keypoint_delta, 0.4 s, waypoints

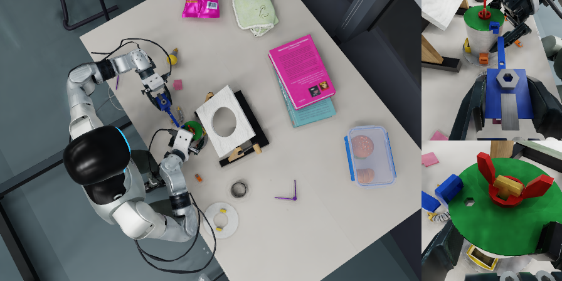R -63 1189 311, 38 50 78, 90 0 -44, 71. L -155 1141 401, 45 50 -74, -83 -6 -55, 36. Camera 1229, 0 97 24, 100 0 0

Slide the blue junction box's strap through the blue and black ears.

R500500500512500494488500506 L502489505519501511496496498
